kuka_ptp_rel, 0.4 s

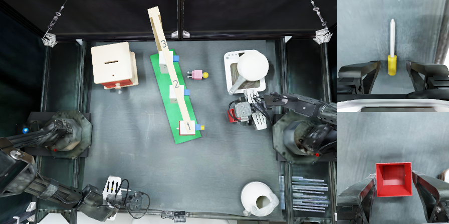R joints -40 -14 63 51 31 -93, 89 -228 40, -12 48 -87, 98 21 -2, 55. L joints -43 11 31 -6 55 -33, -219 269 19, 2 18 -98, -99 11 0, 43. Camera 3 2 851, 11 5 -99, 1 -100 -5

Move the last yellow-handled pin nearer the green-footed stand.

R: PTP_REL {A1 0.09, A2 -0.16, A3 0.14, A4 0.02, A5 -0.31, A6 -0.10}
R: GRIP(39.2)
L: PTP_REL {A1 0.12, A2 -0.09, A3 -0.12, A4 0.03, A5 0.19, A6 0.05}
L: GRIP(42.4)
